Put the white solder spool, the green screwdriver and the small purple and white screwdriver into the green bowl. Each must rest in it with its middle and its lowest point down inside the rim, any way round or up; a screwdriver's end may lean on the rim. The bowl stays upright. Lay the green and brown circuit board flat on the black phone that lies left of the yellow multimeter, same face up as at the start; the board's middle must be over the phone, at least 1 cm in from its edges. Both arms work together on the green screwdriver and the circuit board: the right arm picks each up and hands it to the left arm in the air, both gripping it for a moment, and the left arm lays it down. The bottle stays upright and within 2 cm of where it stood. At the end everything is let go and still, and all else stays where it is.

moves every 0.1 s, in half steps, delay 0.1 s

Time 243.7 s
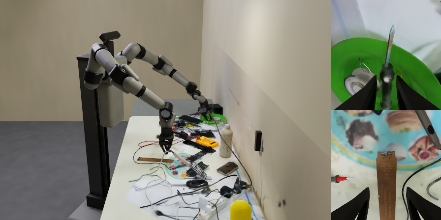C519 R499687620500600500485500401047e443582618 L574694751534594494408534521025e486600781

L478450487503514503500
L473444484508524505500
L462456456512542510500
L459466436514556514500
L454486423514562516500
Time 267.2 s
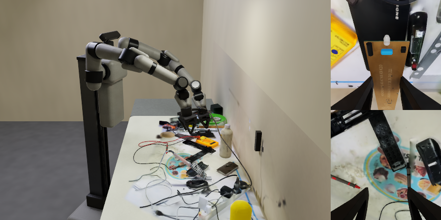C519 R528661626513599507537502407049e453566635 L562685699527596503497498600034e497588748

hold
L498510501
L498520501
L498532501
L498538501
L500534500
L503528501
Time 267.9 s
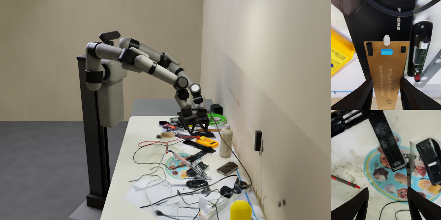C519 R528661626513599507537502407049e453566635 L560691699526597503498497600034e497591747

L506518500
L506514500
L504510500
L504508500
L505506502
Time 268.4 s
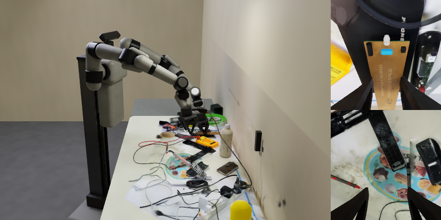C519 R528661626513599507537502407049e453566635 L560696699526597503498498600034e497594745

L505504502
L505502502
L507500502
L507498502
L505498502
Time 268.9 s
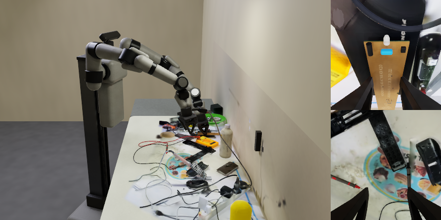C519 R528661626513599507537502407049e453566635 L560697699526597503498498600034e497595745

L505498502
hold
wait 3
L500500500500502500514
L501500502500500500514
L498500501500500500513
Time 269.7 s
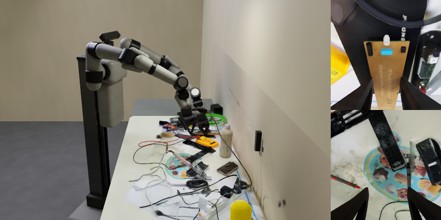C519 R528661626513599507537502407049e453566635 L561697699526596503498498600039e497595745

hold
hold
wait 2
L496486500
L492472501
L490448502
